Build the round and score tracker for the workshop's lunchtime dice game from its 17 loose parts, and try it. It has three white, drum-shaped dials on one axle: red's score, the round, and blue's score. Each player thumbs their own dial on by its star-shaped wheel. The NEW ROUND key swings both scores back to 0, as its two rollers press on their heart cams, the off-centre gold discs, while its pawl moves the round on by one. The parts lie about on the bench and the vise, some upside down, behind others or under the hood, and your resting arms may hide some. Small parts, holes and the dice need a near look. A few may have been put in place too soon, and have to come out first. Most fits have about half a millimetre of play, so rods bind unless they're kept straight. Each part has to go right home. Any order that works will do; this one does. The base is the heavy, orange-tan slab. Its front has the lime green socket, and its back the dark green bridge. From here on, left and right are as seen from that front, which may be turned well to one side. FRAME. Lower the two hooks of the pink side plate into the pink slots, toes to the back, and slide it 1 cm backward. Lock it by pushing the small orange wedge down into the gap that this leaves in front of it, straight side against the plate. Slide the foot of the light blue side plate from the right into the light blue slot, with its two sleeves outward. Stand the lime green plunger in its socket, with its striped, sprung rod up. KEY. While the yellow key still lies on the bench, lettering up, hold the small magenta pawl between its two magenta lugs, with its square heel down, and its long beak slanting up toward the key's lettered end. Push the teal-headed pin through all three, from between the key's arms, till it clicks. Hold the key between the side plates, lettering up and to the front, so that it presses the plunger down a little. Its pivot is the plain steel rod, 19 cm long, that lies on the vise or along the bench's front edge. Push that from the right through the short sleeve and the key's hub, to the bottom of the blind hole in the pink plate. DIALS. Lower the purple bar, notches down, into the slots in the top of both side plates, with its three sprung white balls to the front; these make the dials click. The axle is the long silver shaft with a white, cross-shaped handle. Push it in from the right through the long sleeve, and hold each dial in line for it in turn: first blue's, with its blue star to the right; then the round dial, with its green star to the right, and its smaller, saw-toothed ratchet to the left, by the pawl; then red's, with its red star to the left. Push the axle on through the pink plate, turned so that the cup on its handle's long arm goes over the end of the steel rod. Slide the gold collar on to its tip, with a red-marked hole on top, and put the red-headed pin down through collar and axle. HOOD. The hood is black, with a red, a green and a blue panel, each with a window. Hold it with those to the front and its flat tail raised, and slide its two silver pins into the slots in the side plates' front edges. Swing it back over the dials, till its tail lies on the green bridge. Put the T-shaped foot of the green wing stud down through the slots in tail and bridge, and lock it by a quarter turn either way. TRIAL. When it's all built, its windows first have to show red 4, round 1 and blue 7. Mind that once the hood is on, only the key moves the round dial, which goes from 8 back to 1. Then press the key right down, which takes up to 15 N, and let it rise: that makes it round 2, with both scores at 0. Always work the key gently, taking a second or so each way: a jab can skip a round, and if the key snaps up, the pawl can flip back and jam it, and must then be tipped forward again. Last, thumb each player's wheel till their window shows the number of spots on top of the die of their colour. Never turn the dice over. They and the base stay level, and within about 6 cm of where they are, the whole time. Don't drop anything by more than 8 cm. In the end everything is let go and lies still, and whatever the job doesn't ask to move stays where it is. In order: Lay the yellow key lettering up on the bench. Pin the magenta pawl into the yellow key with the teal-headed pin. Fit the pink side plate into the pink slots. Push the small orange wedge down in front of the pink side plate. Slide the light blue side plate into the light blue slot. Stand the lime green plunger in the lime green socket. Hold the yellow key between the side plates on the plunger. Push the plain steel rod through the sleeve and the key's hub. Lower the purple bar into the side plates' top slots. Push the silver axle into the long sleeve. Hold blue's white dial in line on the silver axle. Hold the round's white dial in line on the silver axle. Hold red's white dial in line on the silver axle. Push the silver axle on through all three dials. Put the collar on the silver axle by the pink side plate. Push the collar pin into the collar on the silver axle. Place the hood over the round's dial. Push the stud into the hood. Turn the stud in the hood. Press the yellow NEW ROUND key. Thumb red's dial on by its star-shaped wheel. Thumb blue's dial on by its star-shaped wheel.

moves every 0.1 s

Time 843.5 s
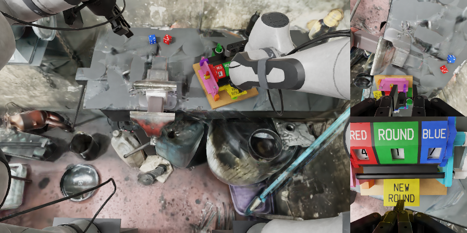C567 R563711364501600500595499532000e582574270 L464653382534593511466502594027e427567258

R497506503
R496504504
R496503504
R497503504
R497503503
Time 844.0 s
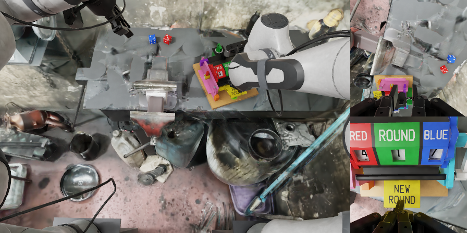C567 R562711364501600501595499533000e582574271 L464653382534593511466502594027e427567258

R498503502
R499502502
hold
hold
hold
